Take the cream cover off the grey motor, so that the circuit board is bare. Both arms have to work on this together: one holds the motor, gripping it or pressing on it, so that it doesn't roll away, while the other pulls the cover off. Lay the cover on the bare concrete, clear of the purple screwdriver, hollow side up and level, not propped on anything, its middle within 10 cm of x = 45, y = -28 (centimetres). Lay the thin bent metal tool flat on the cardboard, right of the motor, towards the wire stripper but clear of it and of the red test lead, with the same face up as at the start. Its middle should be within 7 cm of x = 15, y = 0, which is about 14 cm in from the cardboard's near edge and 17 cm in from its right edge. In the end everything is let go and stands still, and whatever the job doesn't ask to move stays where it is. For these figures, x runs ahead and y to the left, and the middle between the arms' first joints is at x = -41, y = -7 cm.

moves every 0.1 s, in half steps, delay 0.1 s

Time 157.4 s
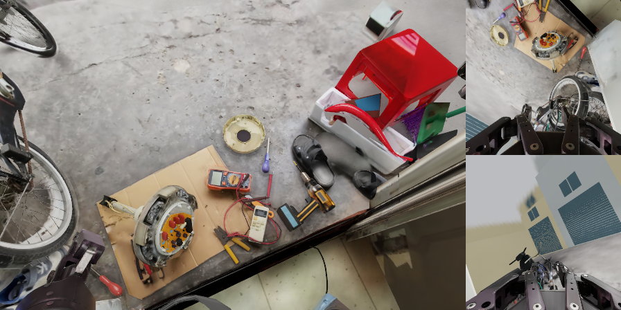C565 R543537284419491558550541576041 L440607259458574552448528419057

R488478453512506508500
R489480457512506508500
R484484460513504506500
R478490461513504506500
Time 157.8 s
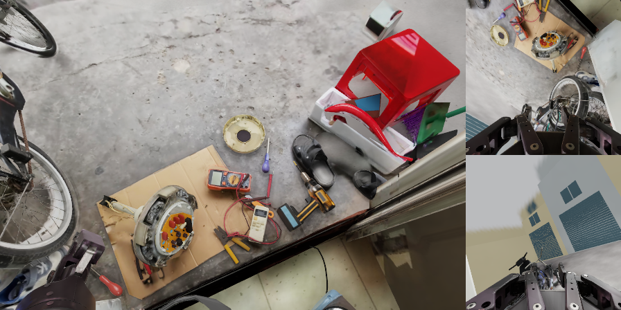C565 R542535279421485560551538577041 L440607259458574552448528419057

R473494461513504504500
R470498460514504502500
R470498460516504502500
R467500462516504502500
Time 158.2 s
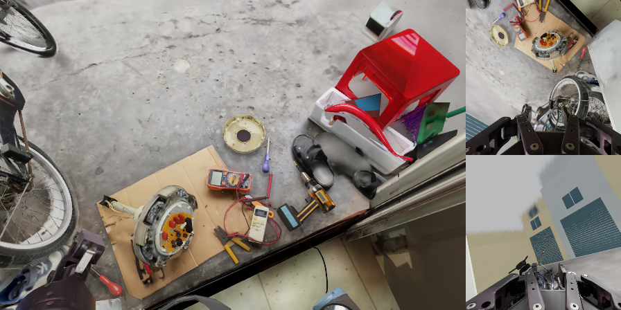C565 R539534274423480560552534578041 L440607259458574552448528419057

R470500467514504502500
R468508472513504499500
R467514476513504497500
R464520480512504495500
